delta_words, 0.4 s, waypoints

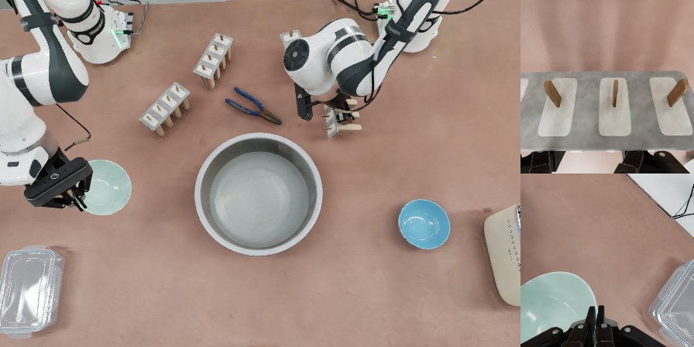R -441 807 203, 8 93 -37, -70 -22 -68, 7. L 237 954 525, 50 86 10, -8 -7 99, 61. Camera 1042, -3 95 32, 100 3 0

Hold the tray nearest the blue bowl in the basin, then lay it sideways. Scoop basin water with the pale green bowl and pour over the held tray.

R left 111 down 49 away 53 tipaway 2 cw 1 tipright 12 close 7 L right 35 down 5 away 13 tipnear 4 cw 3 tipright 7 close 40
